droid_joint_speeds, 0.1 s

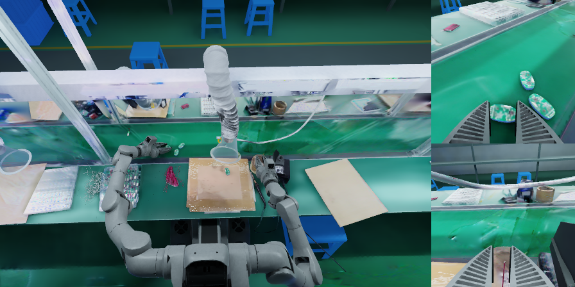R joints -103 -35 15 -137 60 -50 -28, 574 -309 98, 89 3 -45, 1 -100 -5, 25. L joints 33 42 49 -46 -31 16 -51, 742 259 -7, 54 -55 -64, -72 -70 0, 40. Camera -109 -21 1270, 56 -2 -83, -4 -100 0

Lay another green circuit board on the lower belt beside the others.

[0.00, 0.00, 0.00, 0.00, 0.00, 0.00, 0.00, 0.78, -0.04, -0.01, 0.02, 0.03, 0.04, 0.01, -0.04, 0.46]
